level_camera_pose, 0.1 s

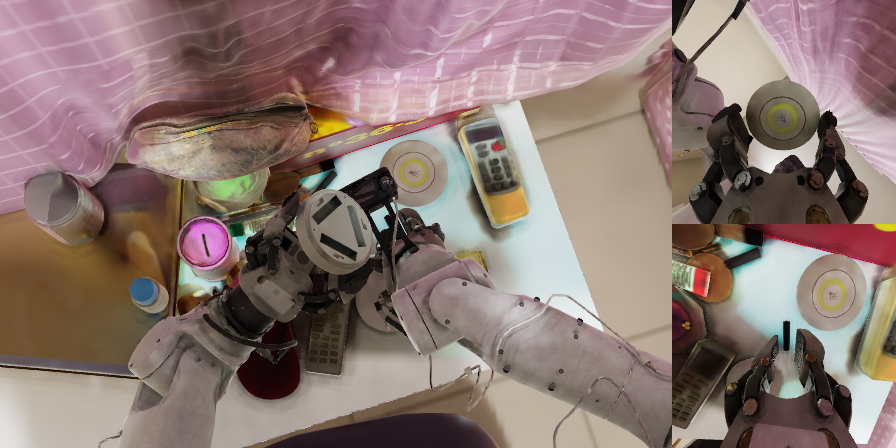R 79 1266 258, -17 84 51, 88 -10 46, 22. L -2 1025 208, 71 -44 55, -71 -41 57, 94. Camera 1288, 0 98 21, 100 0 0
R520816314483584551588490546022 L500756302571456555429459557094

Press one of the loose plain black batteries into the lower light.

R520819314483584551588490546021 L500756302571456555429459557055
